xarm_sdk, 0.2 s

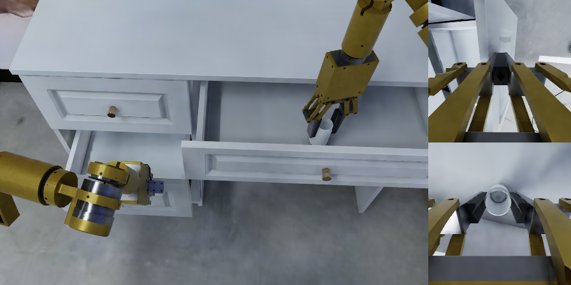R 515 -231 -74, 1 0 -100, 26 -96 0, 37. L 431 165 -252, 36 0 -93, -93 0 -36, 0. Camera 9 -16 649, 54 3 -84, 5 -100 0
right.set_servo_cartesian([515.5, -230.8, -73.5, 180.0, -0.5, 15.3])
right.set_gripper_position(342)
left.set_servo_cartesian([431.2, 164.6, -251.8, -158.8, -0.1, -90.0])
left.set_gripper_position(0)

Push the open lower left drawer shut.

right.set_servo_cartesian([514.7, -231.7, -75.5, 179.9, -0.4, 15.3])
right.set_gripper_position(0)
left.set_servo_cartesian([490.9, 167.6, -255.9, -149.8, -0.1, -89.5])
